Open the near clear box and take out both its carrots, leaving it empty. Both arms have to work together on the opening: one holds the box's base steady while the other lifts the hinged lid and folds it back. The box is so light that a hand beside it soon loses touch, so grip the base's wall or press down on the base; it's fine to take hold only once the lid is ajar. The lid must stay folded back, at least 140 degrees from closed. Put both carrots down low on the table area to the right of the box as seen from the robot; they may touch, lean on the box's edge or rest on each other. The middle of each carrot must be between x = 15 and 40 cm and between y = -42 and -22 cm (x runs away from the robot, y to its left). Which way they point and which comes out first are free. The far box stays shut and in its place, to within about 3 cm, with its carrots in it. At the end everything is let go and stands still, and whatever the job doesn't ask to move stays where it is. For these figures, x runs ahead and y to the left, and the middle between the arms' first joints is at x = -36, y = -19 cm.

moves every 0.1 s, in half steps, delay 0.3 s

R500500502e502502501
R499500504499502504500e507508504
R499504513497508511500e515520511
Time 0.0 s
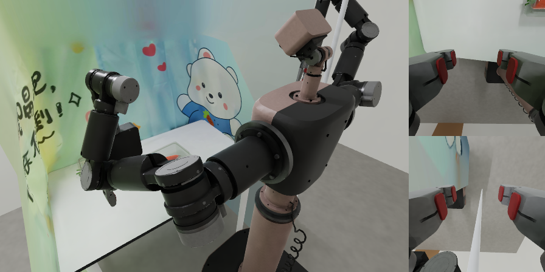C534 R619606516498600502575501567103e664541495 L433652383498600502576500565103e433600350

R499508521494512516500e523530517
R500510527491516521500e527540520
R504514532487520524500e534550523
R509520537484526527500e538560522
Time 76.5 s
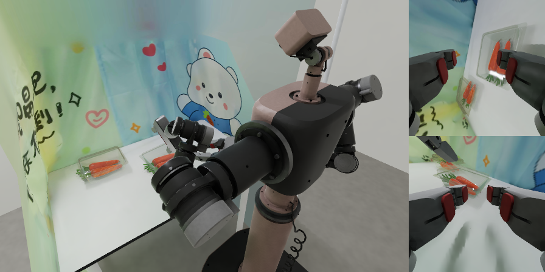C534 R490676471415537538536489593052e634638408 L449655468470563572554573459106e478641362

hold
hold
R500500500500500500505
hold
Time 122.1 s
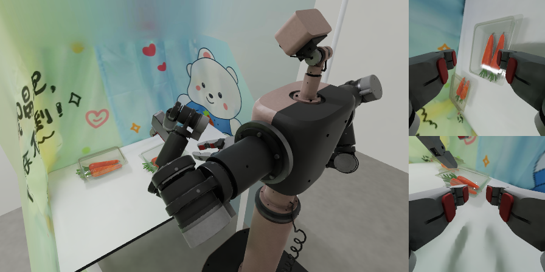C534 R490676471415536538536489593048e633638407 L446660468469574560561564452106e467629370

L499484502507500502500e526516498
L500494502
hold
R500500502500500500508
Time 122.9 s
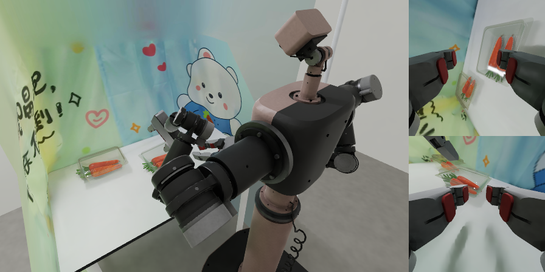C534 R490676471415536538536489593048e633638407 L445655469464567565559570460106e470634368

R500500500500500500506
hold
hold
R500500500500500500508
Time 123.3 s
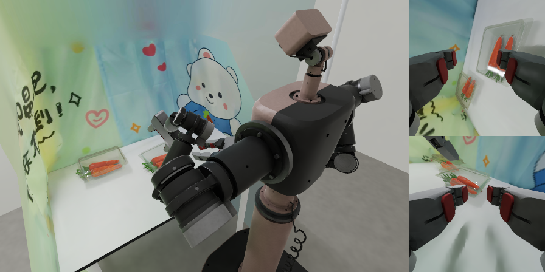C534 R490676471415536538536489593052e633638407 L445655469464567565559570460106e470634368

hold
hold
R500500500500500500507
hold
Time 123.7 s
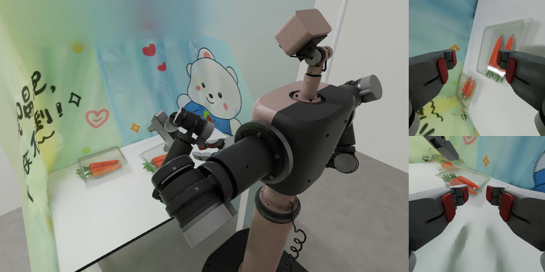C534 R490676471415536538536489593048e633638407 L445655469464567565559570460106e470634368

hold
hold
hold
R500500500500500500506
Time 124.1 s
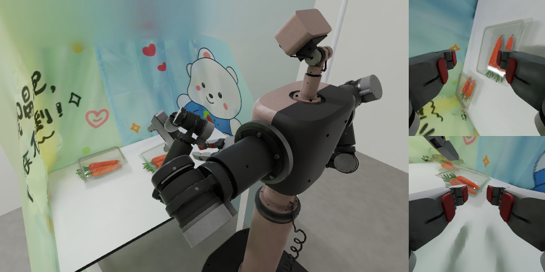C534 R490676471415536538536489593052e633638407 L445655469464567565559570460106e470634368

hold
hold
R500500500500500500508
hold
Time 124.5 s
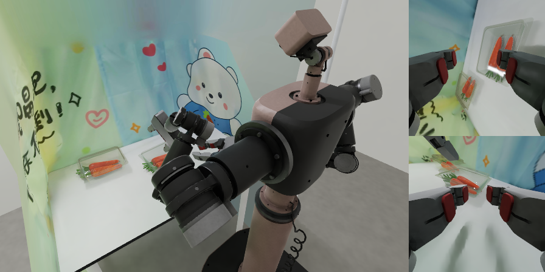C534 R490676471415536538536489593047e633638407 L445655469464567565559570460106e470634368

hold
R500500500500500500505
hold
R500500500500500500506
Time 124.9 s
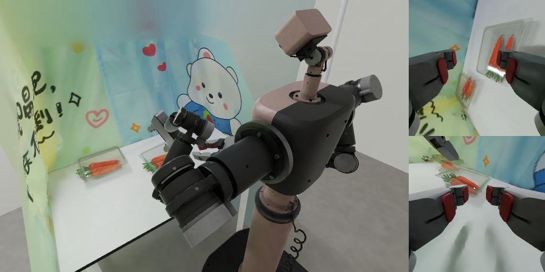C534 R490676471415536538536489593052e633638407 L445655469464567565559570460106e470634368

hold
hold
R500500500500500500508
hold
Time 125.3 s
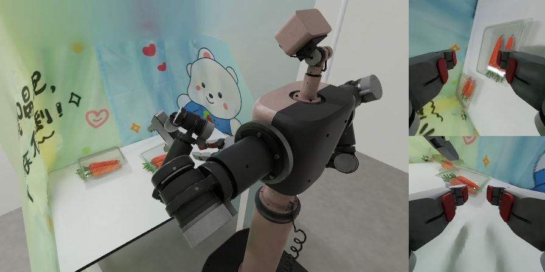C534 R490676471415536538536489593044e633638407 L445655469464567565559570460106e470634368

hold
R500500500500500500507
hold
hold
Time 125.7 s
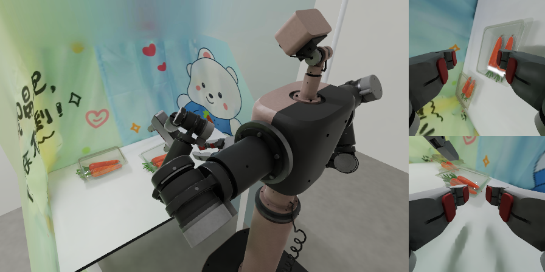C534 R490676471415536538536489593050e633638407 L445655469464567565559570460106e470634368

hold
hold
R500500500500500500506
hold
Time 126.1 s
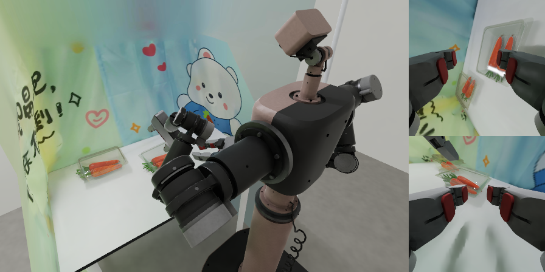C534 R490676471415536538536489593045e633638407 L445655469464567565559570460106e470634368

hold
R500500500500500500508
hold
hold
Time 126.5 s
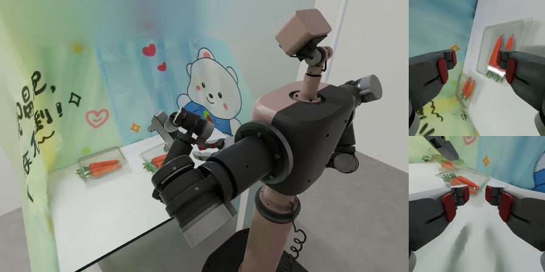C534 R490676471415536538536489593053e633638407 L445655469464567565559570460106e470634368

hold
hold
R500500500500500500506
hold
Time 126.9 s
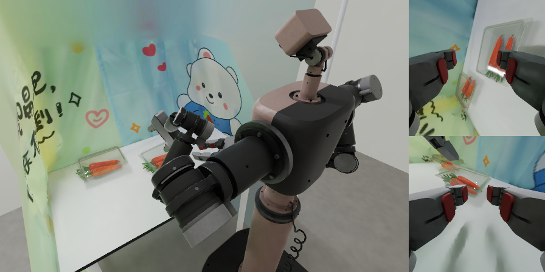C534 R490676471415536538536489593048e633638407 L445655469464567565559570460106e470634368

hold
R500500500502500500509
hold
hold
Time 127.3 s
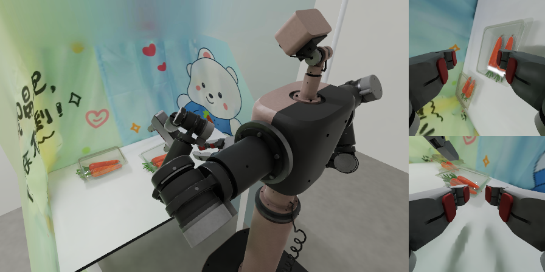C534 R490676471415536538536489593053e633638407 L445655469464567565559570460106e470634368

R500500500500500500507
R500500500
hold
hold
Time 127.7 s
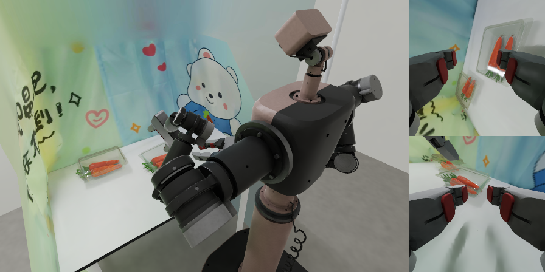C534 R490676472415536538536488593050e633638407 L445655469464567565559570460106e470634368

hold
R500500500500500500505
hold
hold
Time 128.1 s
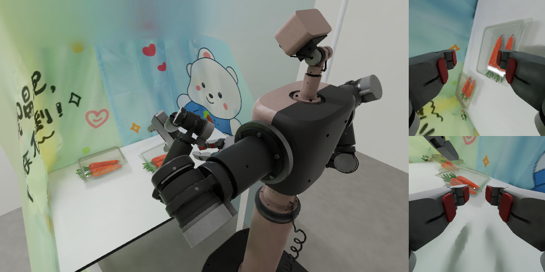C534 R490676472415536538536488593052e633638407 L445655469464567565559570460106e470634368

R500500500500500500508
hold
hold
R500500500500500500506
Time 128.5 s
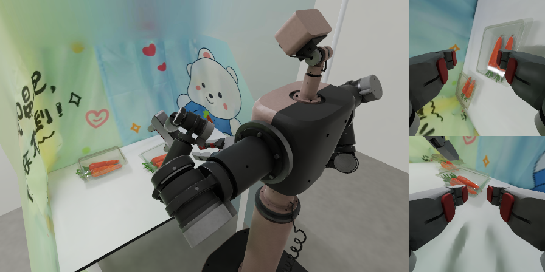C534 R490676472415536538536488593051e633638407 L445655469464567565559570460106e470634368

hold
R500500500500500500505
hold
hold
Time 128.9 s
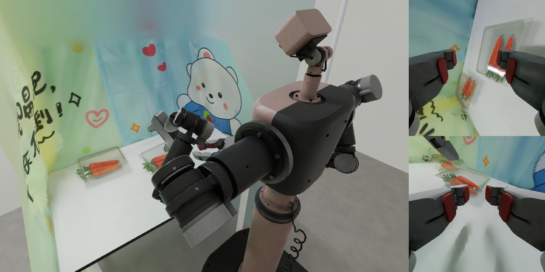C534 R490676472415536538536488593048e633638407 L445655469464567565559570460106e470634368

R500500500500500500507
hold
hold
R500500500500500500508
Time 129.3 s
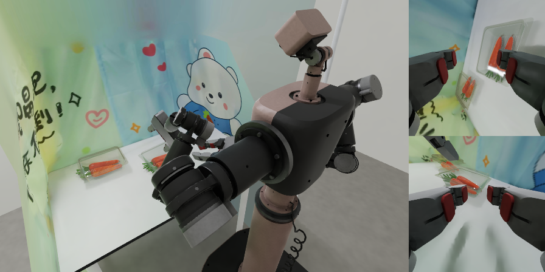C534 R490676472415536538536488593051e633638407 L445655469464567565559570460106e470634368

hold
hold
R500500500500500500505
hold
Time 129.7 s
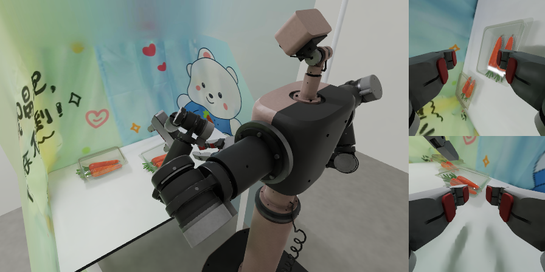C534 R490676472415536538536488593048e633638407 L445655469464567565559570460106e470634368

R500500500500500500505
hold
hold
R500500500500500500507
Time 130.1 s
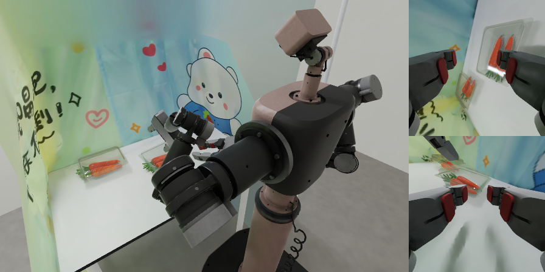C534 R490676472415536538536488593052e633638407 L445655469464567565559570460106e470634368

hold
hold
R500500500500500500506
hold
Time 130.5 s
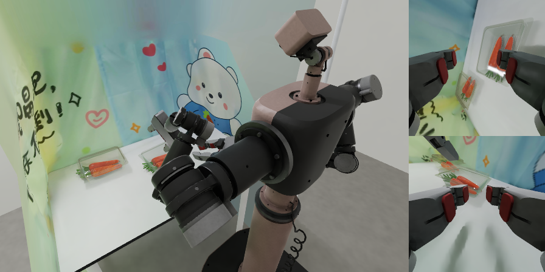C534 R490676472415536538536488593048e633638407 L445655469464567565559570460106e470634368

hold
hold
hold
R500500502500500500507
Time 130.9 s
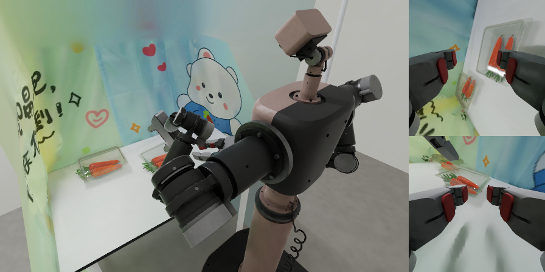C534 R490676472415536538536488593052e633638407 L445655469464567565559570460106e470634368

hold
hold
R500500500500500500507
L482500519501500498500
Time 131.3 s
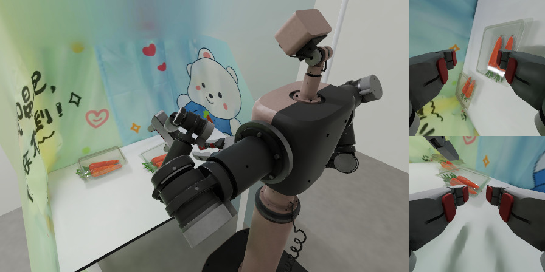C534 R490676472415536538536488593048e633638407 L445655469464567565559570460106e470634368

L466502539501500494500
L448502556502500491500
L440504568503500489500
R500500500500500500506 L430512575503500489500
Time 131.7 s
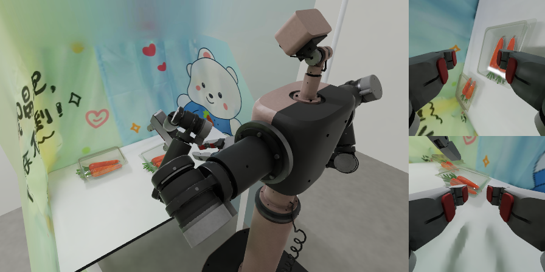C534 R490676472415536538536488593053e633638407 L441655473466568565560569460106e468631368

L425516582502500489500
L428526577502500491500
R500500500500500500509 L431532572502500491500e470434520
L447548552501500494500e479448515
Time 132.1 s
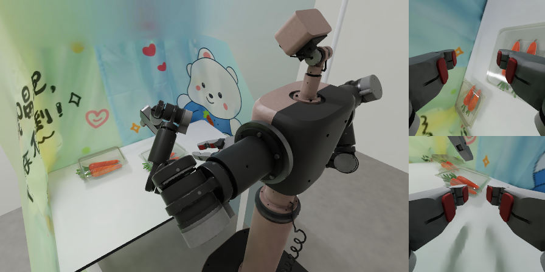C534 R490676472415536538536488593044e633638407 L428658489472569567565565460106e463623371

L459548537
R500500500500500500505 L488548509
L506536490
R500500500500500500505 L515524484
